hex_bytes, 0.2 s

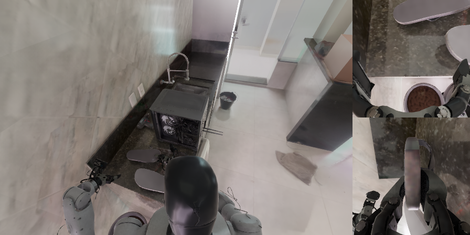R -189 1011 587, -85 19 49, 23 97 2, 17. L -442 902 424, 26 55 79, 93 5 -35, 121. Camera 1103, -3 71 70, 100 4 0

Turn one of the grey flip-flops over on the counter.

8267BE7C183080F696FFF800800800800800800000
